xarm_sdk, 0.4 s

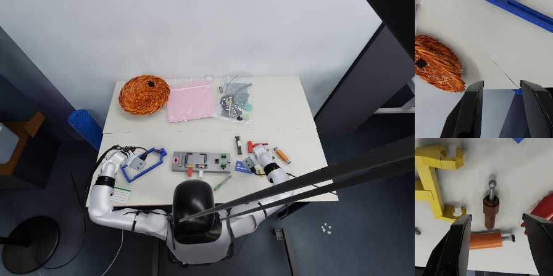R 310 -309 58, 17 -30 -94, 91 41 3, 40. L 336 303 172, 57 7 -82, -66 62 -42, 28. Camera -104 -33 1046, 49 -1 -87, -5 -100 -2
right.set_servo_cartesian([309.9, -309.3, 58.0, 177.9, 20.0, 113.8])
right.set_gripper_position(414)
left.set_servo_cartesian([336.4, 303.1, 172.4, -152.9, 23.6, -121.6])
left.set_gripper_position(291)

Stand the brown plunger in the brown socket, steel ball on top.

right.set_servo_cartesian([318.4, -324.9, 62.2, 179.5, 25.8, 113.7])
left.set_servo_cartesian([336.5, 302.9, 172.2, -153.0, 23.6, -121.6])
left.set_gripper_position(287)
